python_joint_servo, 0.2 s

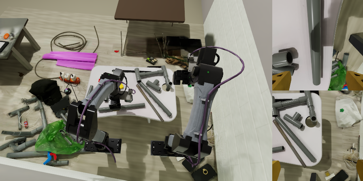R joints -13 76 98 -84 -6 -11, 270 -232 322, 49 1 -87, 1 -100 -1, 93. L joints -15 84 60 -67 0 66, 228 129 103, -2 1 -100, -99 -16 2, 64. Camera -141 -15 946, 48 3 -88, 6 -100 -1
right.servo_j([-0.222, 1.328, 1.717, -1.463, -0.112, -0.198])
right.gripper.move(0.093)
left.servo_j([-0.267, 1.473, 1.050, -1.172, -0.003, 1.147])
left.gripper.move(0.064)

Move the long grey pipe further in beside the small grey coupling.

left.servo_j([-0.337, 1.540, 0.942, -0.930, -0.001, 1.066])
